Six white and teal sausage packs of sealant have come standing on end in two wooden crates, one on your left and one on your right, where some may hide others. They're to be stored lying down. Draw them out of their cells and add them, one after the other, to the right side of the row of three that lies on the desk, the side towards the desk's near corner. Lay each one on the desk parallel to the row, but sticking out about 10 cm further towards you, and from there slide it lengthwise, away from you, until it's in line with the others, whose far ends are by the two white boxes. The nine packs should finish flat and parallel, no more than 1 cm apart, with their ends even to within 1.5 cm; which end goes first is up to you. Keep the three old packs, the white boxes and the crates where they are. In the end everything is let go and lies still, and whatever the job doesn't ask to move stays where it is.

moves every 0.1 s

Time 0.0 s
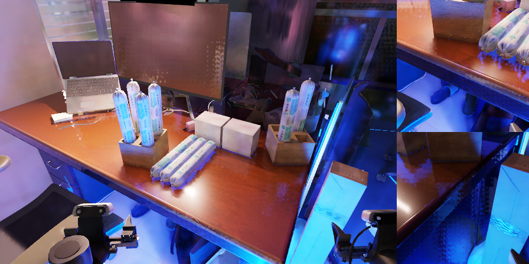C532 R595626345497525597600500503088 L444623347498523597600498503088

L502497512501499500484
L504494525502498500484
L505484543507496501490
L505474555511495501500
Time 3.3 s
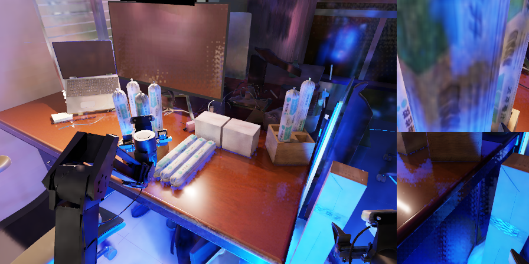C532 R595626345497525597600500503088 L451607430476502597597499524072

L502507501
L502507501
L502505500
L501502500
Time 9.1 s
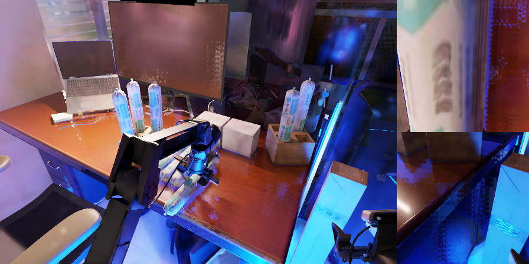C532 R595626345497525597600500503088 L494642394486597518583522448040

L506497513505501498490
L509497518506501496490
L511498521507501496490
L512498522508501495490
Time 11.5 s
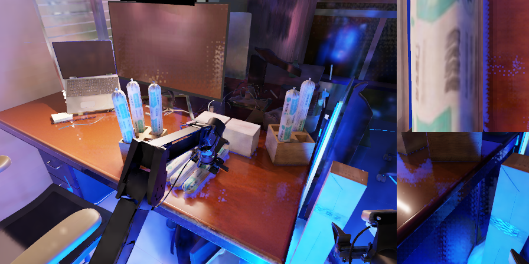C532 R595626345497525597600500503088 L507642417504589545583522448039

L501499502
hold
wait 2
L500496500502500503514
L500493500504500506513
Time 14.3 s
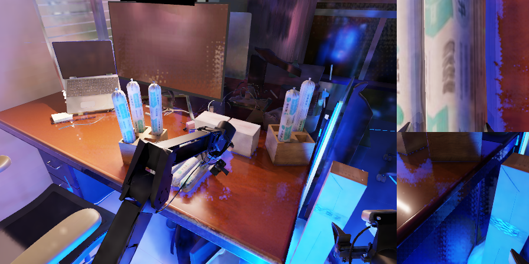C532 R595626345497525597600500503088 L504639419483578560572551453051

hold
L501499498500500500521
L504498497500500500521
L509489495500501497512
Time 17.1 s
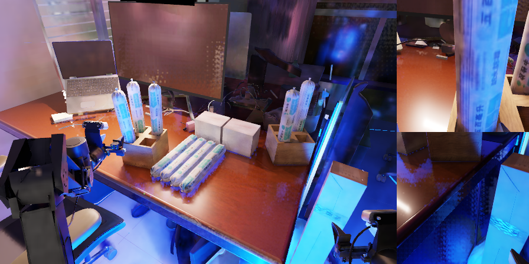C532 R595626345497525597600500503088 L424609424521504598598496479072

L520497499502510501500
L516498498502508501500
L510499498501505500500
L505500499
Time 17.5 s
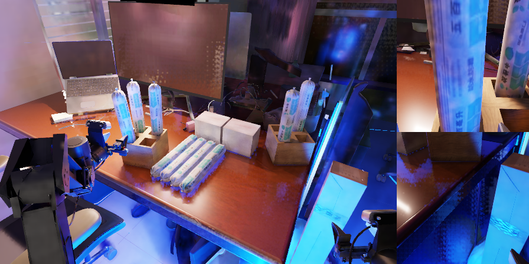C532 R595626345497525597600500503088 L428608423528502596596497472072

L503502499
L501502500
hold
hold
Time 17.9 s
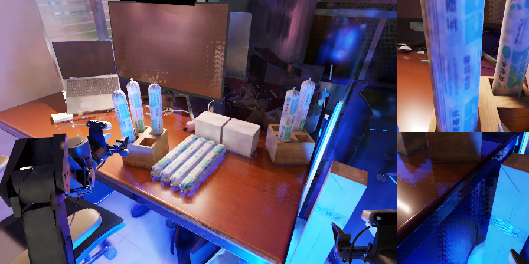C532 R595626345497525597600500503088 L429609423529503596596497471072

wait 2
L503500507
L505500515
L506501521
L506501522
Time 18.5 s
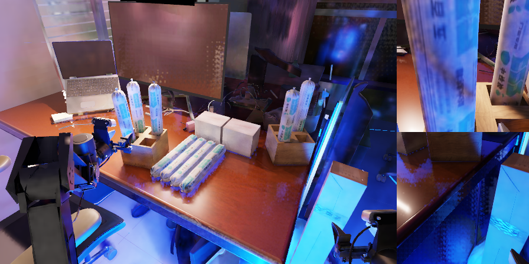C532 R595626345497525597600500503088 L432609429530502595595497470072

L505501522
L505501521
L502502513
L499501505
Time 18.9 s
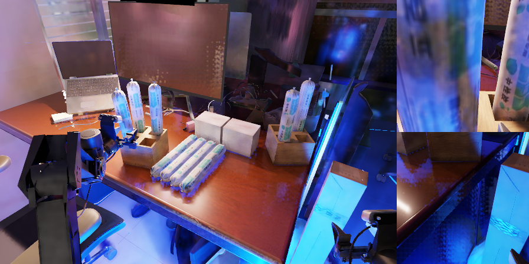C532 R595626345497525597600500503088 L434609435530503595595497470072

L497500502
L497499501
L497499501
L498500501
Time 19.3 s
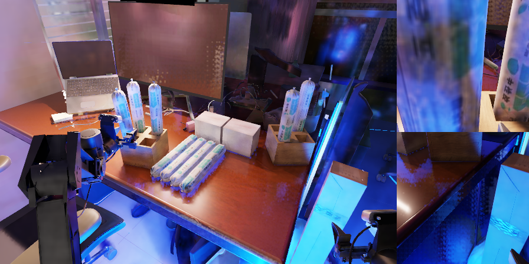C532 R595626345497525597600500503088 L434609435530503595595497470072

L498500501
hold
hold
hold
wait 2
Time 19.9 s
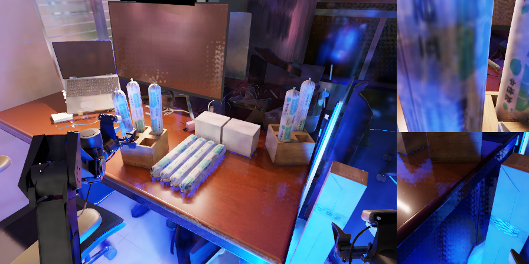C532 R595626345497525597600500503088 L433609435529503596596497471072

L500500500500500500460
L500500501500500500460
L500500501500500500460
L500500500500500500460
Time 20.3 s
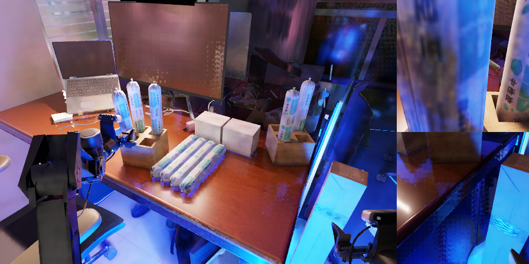C532 R595626345497525597600500503088 L433609435529503596596497471043

L503500503496500503460
L505500506493500506460
L504495505496500505490
L501489502501500503490
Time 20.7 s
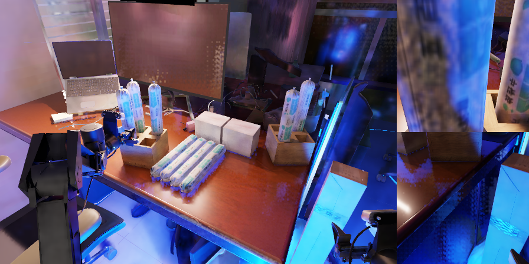C532 R595626345497525597600500503088 L434609437529509595596499471042

L500474500
L500460499
L500444499503500501490
L502428500507501502490
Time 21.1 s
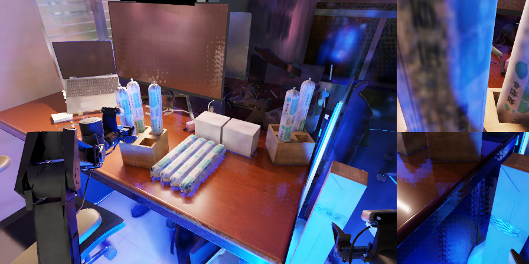C532 R595626345497525597600500503088 L434606437528518594596495473042

L503413500511501503490
L504407499513502503490
L504412498512502503490
L504419497510502502490
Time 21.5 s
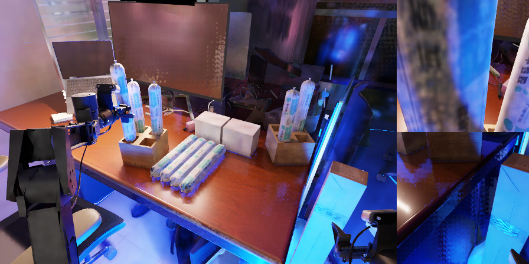C532 R595626345497525597600500503088 L434586439528516595596496473042

L511430492506502505490
L518438487502502507490
L530466480496502511490
L539490475492503514490
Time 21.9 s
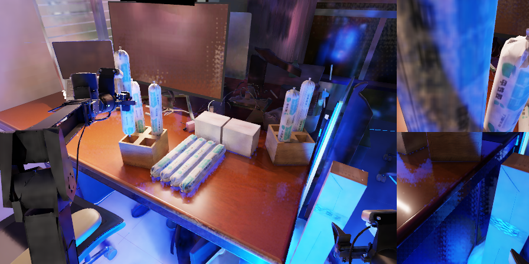C532 R595626345497525597600500503088 L439579434526529592596500473042

L544508472488504515490
L542515473487504515490
L540512473489503514490
L538507475491502513490
